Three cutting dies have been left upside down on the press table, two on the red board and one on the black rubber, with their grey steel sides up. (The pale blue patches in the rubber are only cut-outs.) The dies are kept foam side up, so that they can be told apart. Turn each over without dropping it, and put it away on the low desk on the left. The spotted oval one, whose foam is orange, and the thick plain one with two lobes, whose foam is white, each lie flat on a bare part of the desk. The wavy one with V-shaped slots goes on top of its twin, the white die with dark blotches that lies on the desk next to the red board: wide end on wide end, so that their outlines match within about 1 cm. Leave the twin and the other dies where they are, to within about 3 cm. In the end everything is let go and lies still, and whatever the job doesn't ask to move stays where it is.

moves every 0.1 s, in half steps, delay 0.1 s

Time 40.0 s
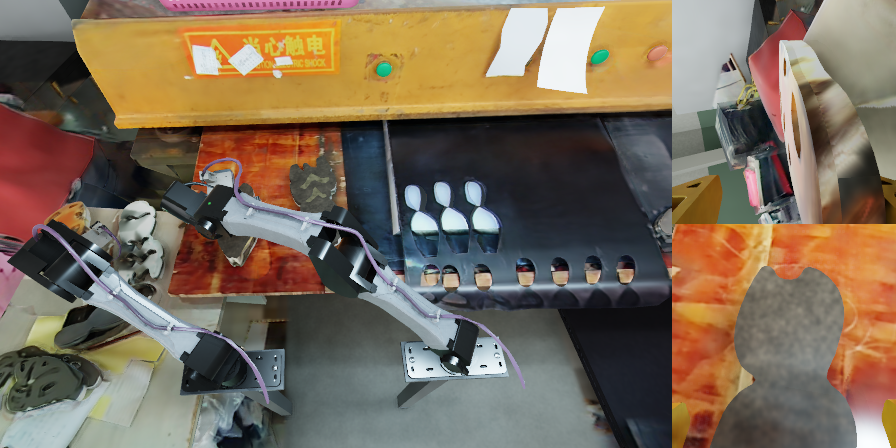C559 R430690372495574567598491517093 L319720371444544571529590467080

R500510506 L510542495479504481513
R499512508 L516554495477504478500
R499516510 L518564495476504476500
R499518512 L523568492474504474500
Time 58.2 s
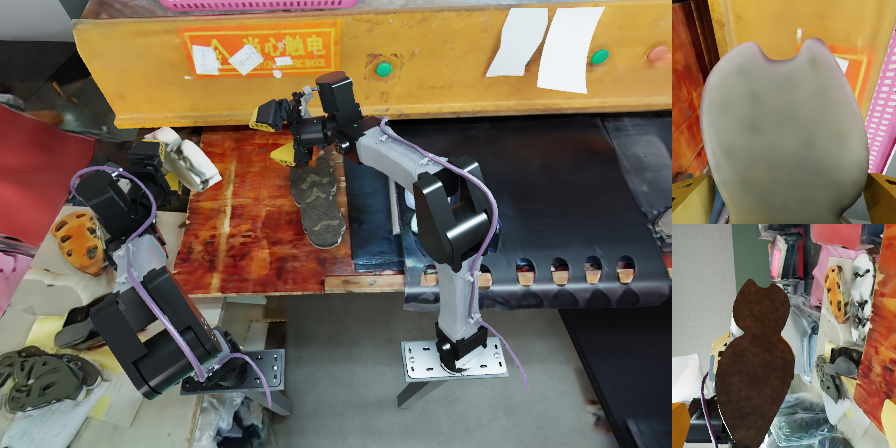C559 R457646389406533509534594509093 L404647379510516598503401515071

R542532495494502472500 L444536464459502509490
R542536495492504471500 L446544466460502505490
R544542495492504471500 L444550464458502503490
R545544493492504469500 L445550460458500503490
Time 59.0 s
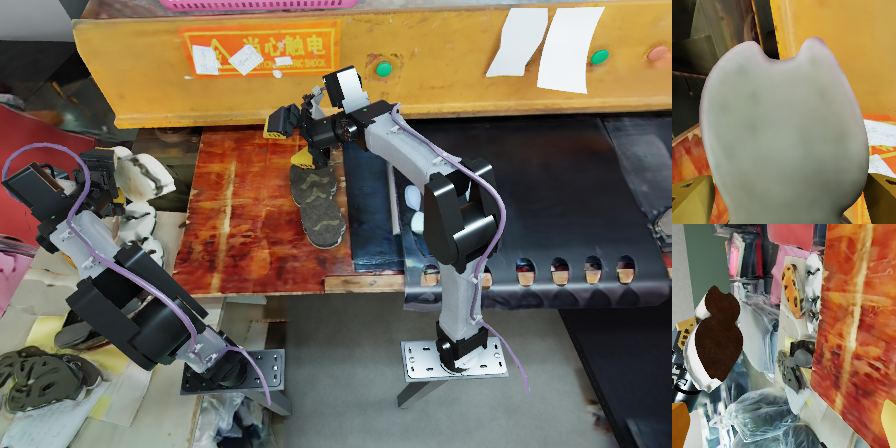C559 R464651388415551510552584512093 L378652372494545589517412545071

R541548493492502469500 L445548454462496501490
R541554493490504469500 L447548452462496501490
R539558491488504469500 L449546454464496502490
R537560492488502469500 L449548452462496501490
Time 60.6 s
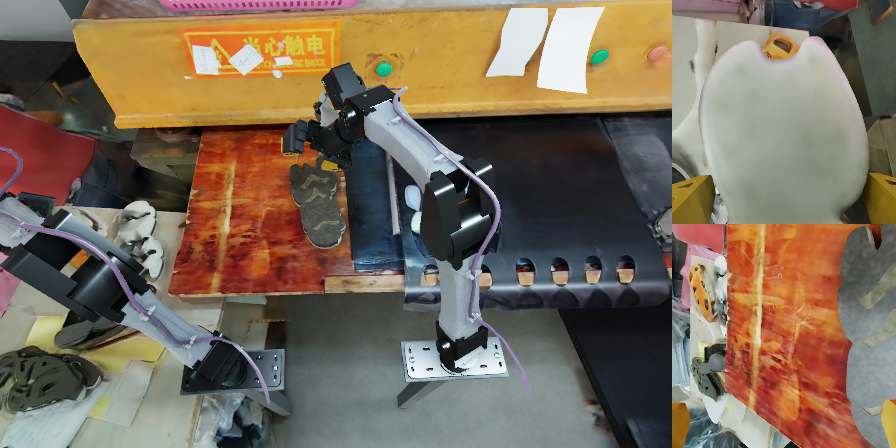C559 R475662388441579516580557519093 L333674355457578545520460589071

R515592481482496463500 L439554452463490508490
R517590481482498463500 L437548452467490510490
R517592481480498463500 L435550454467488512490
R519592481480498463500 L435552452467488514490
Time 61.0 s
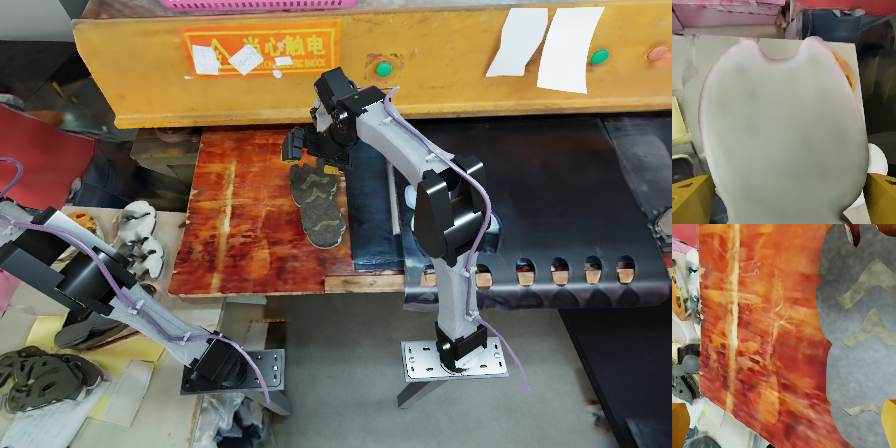C559 R476667388449584517586548521093 L323683351451581531517475595071

R517590481480498463500 L435552456467488514490
R519592479480498463500 L435556456471490510490
R520590477480496463500 L433558455473492508490
R520590477481496461500 L433560455478492507490
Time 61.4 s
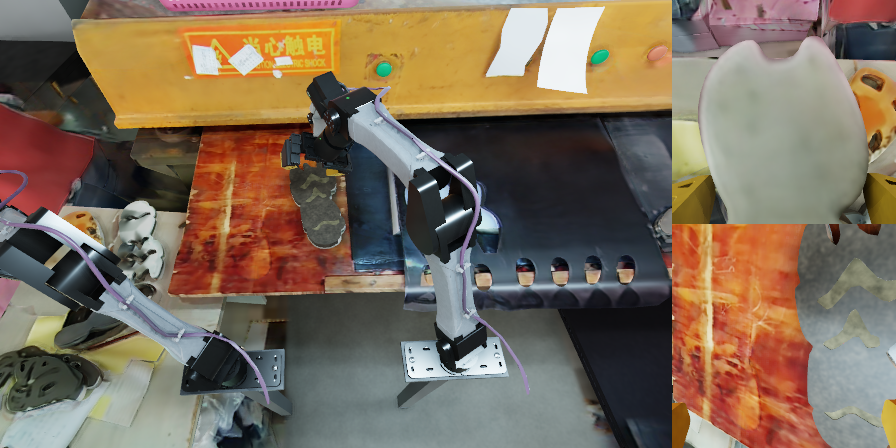C559 R476672388458589517590539522093 L314692347444581518514488598071

R520590477481496461500 L437564458482494505490
R520590475481496461500 L442570462486496501490
R522592473481498461500 L446574466488498499490
R522582473480498467500 L464552473490500497490
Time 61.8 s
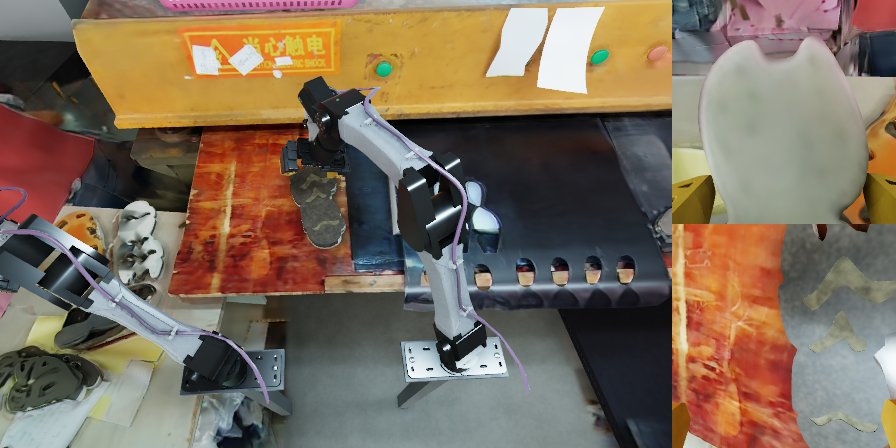C559 R475678389467593516593528525093 L303705343440579511511494599071

R524582476480498465500 L469556478492500497490
R524582478480498465500 L471560482494500498490
R522584477481498461500 L465572486
R522582471478498464500 L477560484494500496490
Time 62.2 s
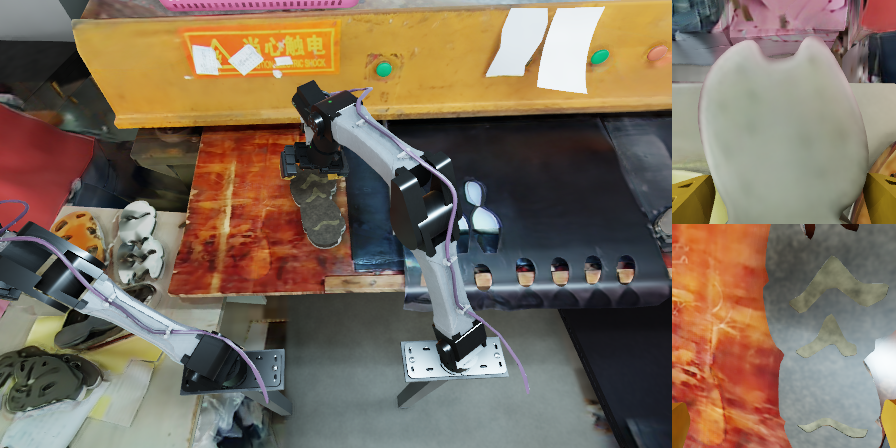C559 R476681389473595516594522526093 L298712343439579511511495599071

R524584470478498464500 L489562483494500494490
R526582470478498464500 L493554485494500494490
R526580474480498463500 L489548489
R524580472480498465500 L489542489
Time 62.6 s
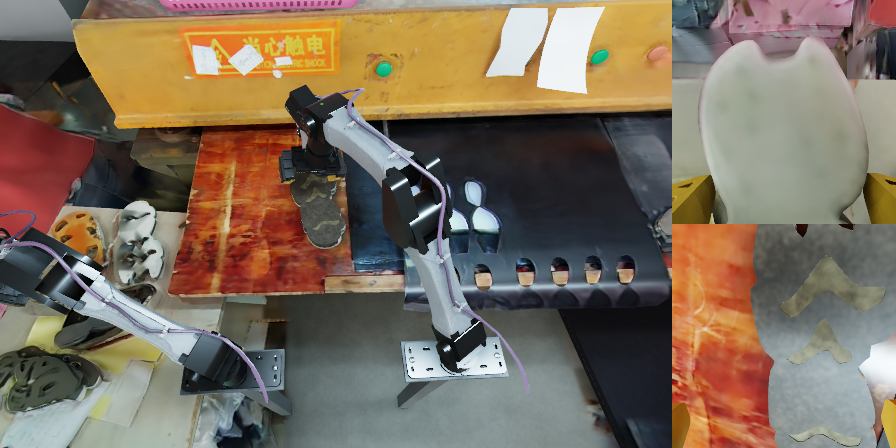C559 R475685390481597517595514528093 L295722342439579510510495599071

R526580470480498465500 L497540488494502496490
R528578468478498464500 L499536486494502494490
R528576472480498465500 L501532484494500494490
R526574470480498467500 L501532484494500494490
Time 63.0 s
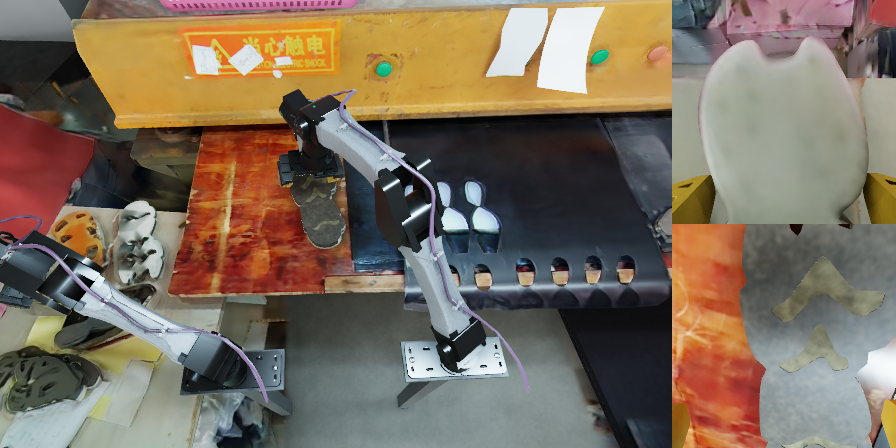C559 R475688391486598517595509529093 L294726343439579510511496599071

R528574468478498466500 L503532484494500494490
R528568466478498470500 L503526484494500494490
R528568468480498469500 L503526484494500494490
R530570466480500469500 L503526484494500494490
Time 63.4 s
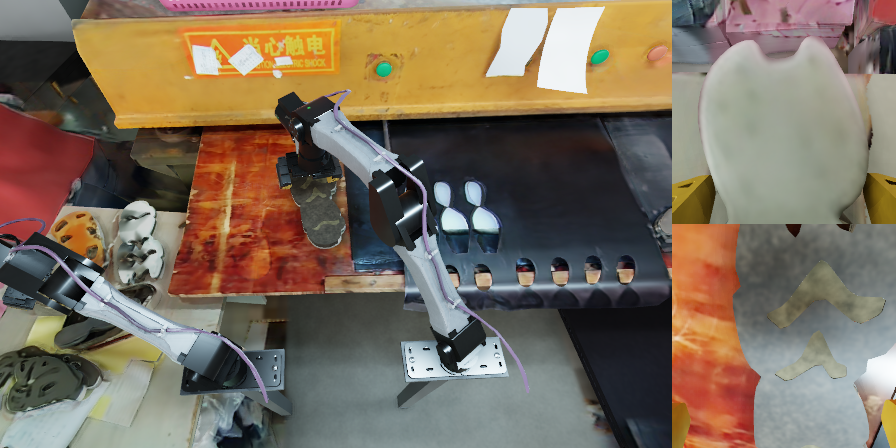C559 R474690391491598516595504530093 L294729343439579510511496599071

R528568466480500471500 L503524484494500494490
R528568466478500472500 L505522482494500494490
R528564466478500474500 L505518482494500494490
R528560468480500475500 L505516482494500494490
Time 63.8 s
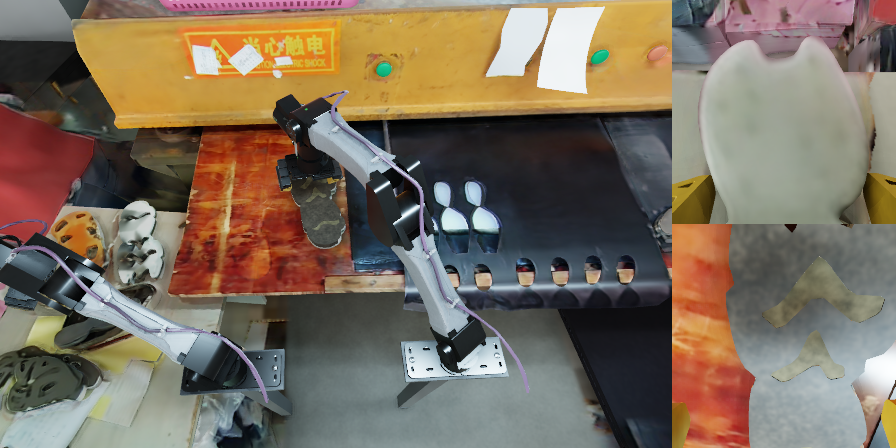C559 R474691391493598516595502531093 L294730343438578510511495599071

R528560466480502475500 L507518482495500492490
R528560466480502477500 L507518482495500492490
R526554468481502479500 L509518483495500492490
R522538473485502485500 L509516487495500492490
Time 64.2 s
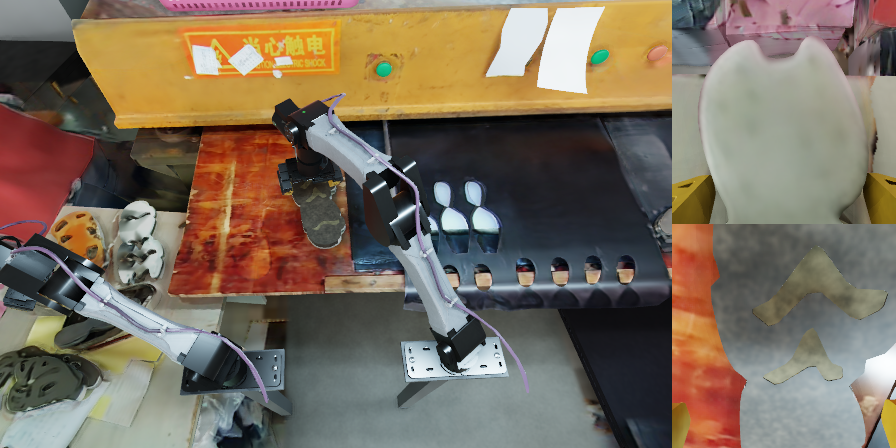C559 R476696389499599512595497531093 L293731342438578510511496599071

R517518479491502489500 L511512491497500492490
R511508487494502494500 L510510497496500494490
R507506490494502496500 L508506501
R505506492 L506504500
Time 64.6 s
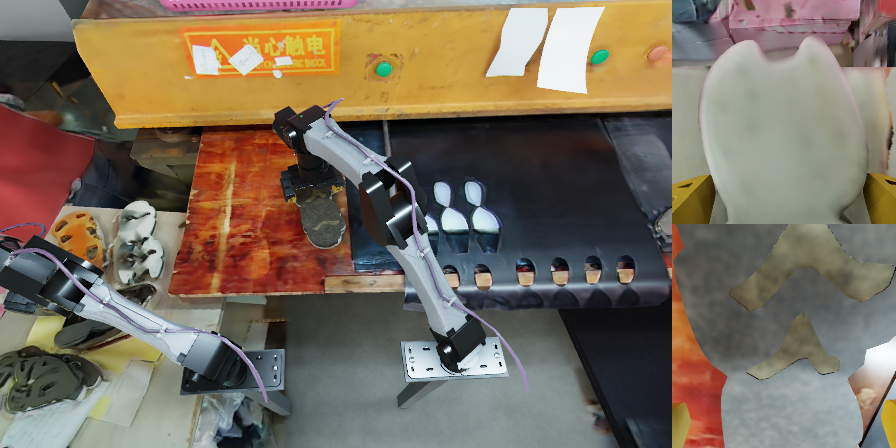C559 R478698387503600509595494532093 L294732341440580509511497599071

R502506496
hold
hold
hold
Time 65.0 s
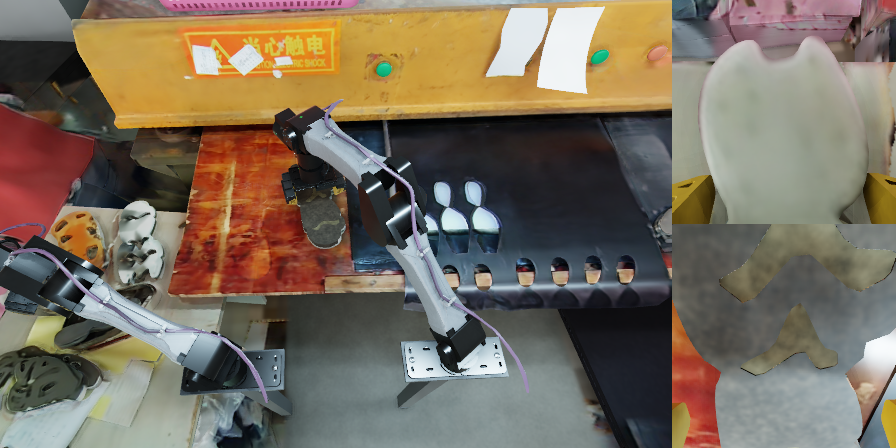C559 R478699387504600507595494531093 L294732340441580509511497599071

L500498500500500500523
R498502502 L500496500500500500523
R498504502500498500500 L500476500500500500520
R500506502502496500500 L506462498
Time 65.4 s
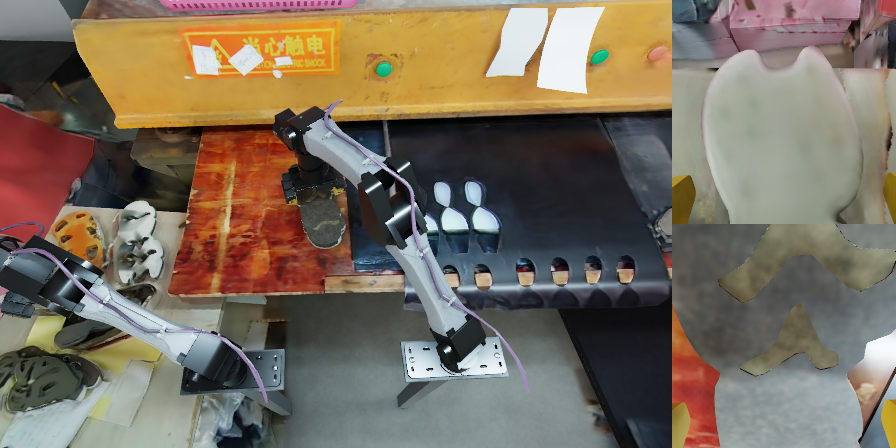C559 R478699386504600507595494531093 L293731341440579509511497599092

R500508502 L518438495
R500506502 L524412496
R496502506 L526404496
R493498510506496504500 L548406497498504496500
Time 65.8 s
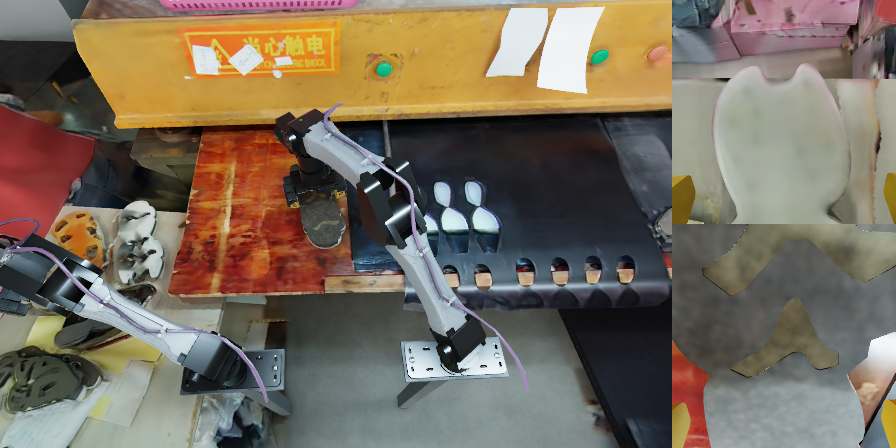C559 R479701385506600505595493531093 L293725341439578509510497599092

R493498510506496504500 L572428499497510490500
R493498510506496504500 L584458500493512485500
R493500510506496504500 L589466512491526483500
R493500510506496504500 L595466520491538483500
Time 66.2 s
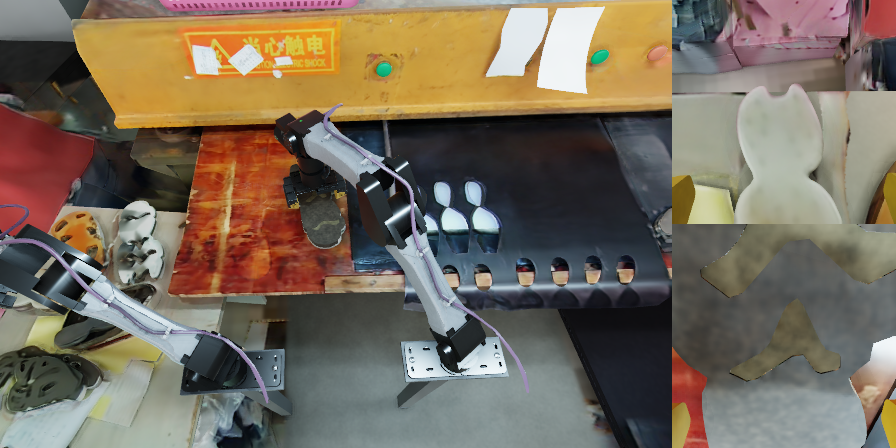C559 R479702385506600505595493531093 L298710341437577511514498599092

R493502510506496504500 L605466525491548481500
R493500510506496504500 L608462531493554482500
R493502510506496504500 L610466537493558482500
R493500510506496504500 L616472540493560482500
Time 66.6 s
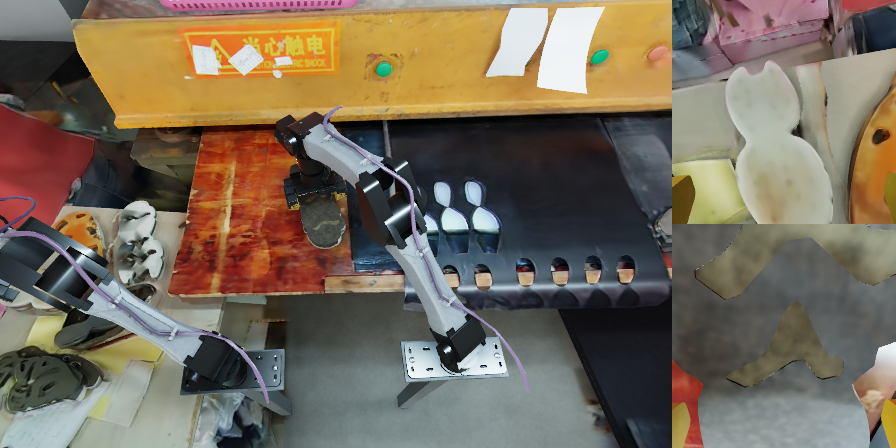C559 R479703385506600505595493531093 L309703345443580519534502594092

R493502510506496504500 L619480542491560479500
R493502510506496504500 L624486540491562479500
R493502510506496504500 L626488541491562479500
R493502510506496504500 L628488537493562478500
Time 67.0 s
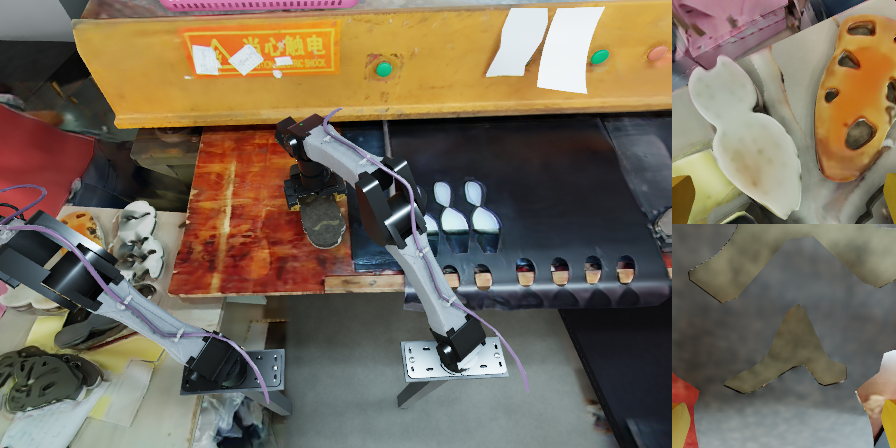C559 R479704385506600505595493531093 L321698351451582529557505582092

R493502510506496504500 L628488537493560478500
R493502510506496504500 L628490537493560478500
R493502510506496504500 L632492535492560477500
R493500510506496504500 L630496531492558477500
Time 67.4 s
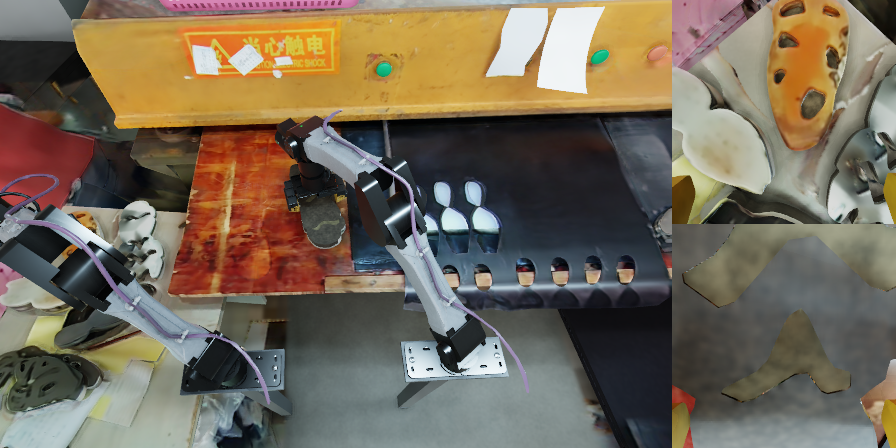C559 R479706385506600505595493531093 L333694358462585537577506564092

R493498510506496504500 L611502520493546478500
R493498510506496504500 L601504513493538478500
R493498508506496504500 L594506506495534478500
R495498508504496504500 L590502506495532480500
